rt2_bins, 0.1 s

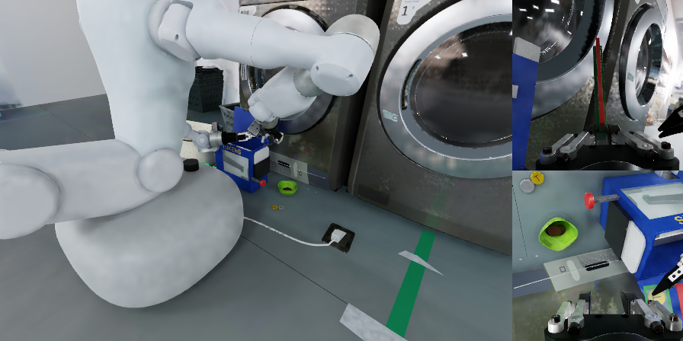R 399 -172 321, 63 32 -70, -7 93 36, 36. L 457 -66 310, 54 -83 13, -83 -49 26, 13. Camera -395 -740 728, 67 56 -49, 64 -77 0

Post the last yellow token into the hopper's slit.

0 119 121 110 121 146 122 160 128 128 128 128 128 128 255
